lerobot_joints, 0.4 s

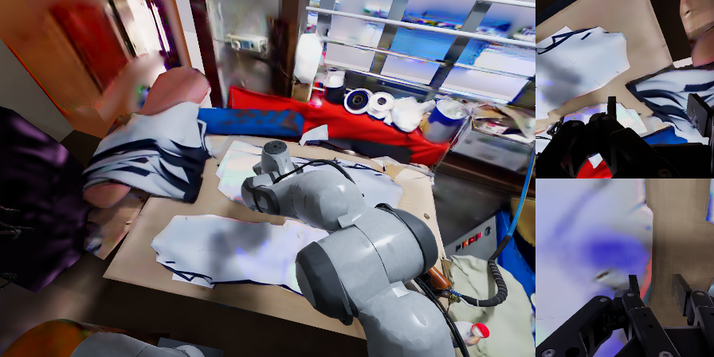R joints 34 37 -4 -102 3 139 -66, 573 78 40, 0 0 -100, -100 -8 0, 35. L joints -7 -56 55 -127 20 98 67, 224 600 411, 37 -21 -90, 50 86 0, 66. Camera 56 13 951, 57 10 -81, 17 -99 0
{"right_j1.pos": 34.0, "right_j2.pos": 37.4, "right_j3.pos": -4.5, "right_j4.pos": -101.7, "right_j5.pos": 3.4, "right_j6.pos": 138.8, "right_j7.pos": -65.8, "right_grip.pos": 40, "left_j1.pos": -6.8, "left_j2.pos": -56.2, "left_j3.pos": 55.1, "left_j4.pos": -126.6, "left_j5.pos": 20.3, "left_j6.pos": 97.6, "left_j7.pos": 66.5, "left_grip.pos": 75}

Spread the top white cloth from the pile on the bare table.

{"right_j1.pos": 33.6, "right_j2.pos": 38.8, "right_j3.pos": -4.1, "right_j4.pos": -101.2, "right_j5.pos": 3.5, "right_j6.pos": 139.7, "right_j7.pos": -66.1, "right_grip.pos": 40, "left_j1.pos": -6.8, "left_j2.pos": -56.2, "left_j3.pos": 55.1, "left_j4.pos": -126.6, "left_j5.pos": 20.3, "left_j6.pos": 97.6, "left_j7.pos": 66.5, "left_grip.pos": 76}
